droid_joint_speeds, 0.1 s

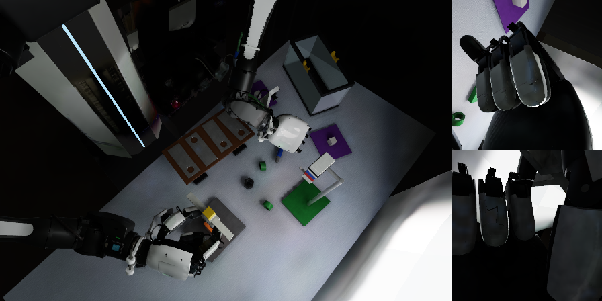R joints -38 -58 59 24 40 -14, 453 -21 214, -8 98 18, -100 -8 1, 34, tips 39 97 68, 40 39 73, 23 74 8, 39 72 -5, 53 72 -17. L joints 39 -64 52 -101 -74 148, 385 306 55, 4 -7 -100, 88 47 0, 39, tips 30 -104 72, 31 -40 76, 19 -74 9, 32 -73 -5, 47 -73 -20. Camera 541 -50 857, -27 23 -93, 65 76 0

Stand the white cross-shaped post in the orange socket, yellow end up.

[0.01, 0.01, -0.01, 0.01, -0.01, 0.00, 1.00, 0.000, 0.000, 0.000, 0.000, 0.000, 0.000, 0.000, 0.000, 0.000, 0.000, 0.000, 0.000, 0.000, 0.000, 0.000, 0.00, 0.00, 0.00, 0.00, 0.00, 0.00, 0.63, 0.000, 0.000, 0.000, 0.000, 0.000, 0.000, 0.000, 0.000, 0.000, 0.000, 0.000, 0.000, 0.000, 0.000, 0.000]
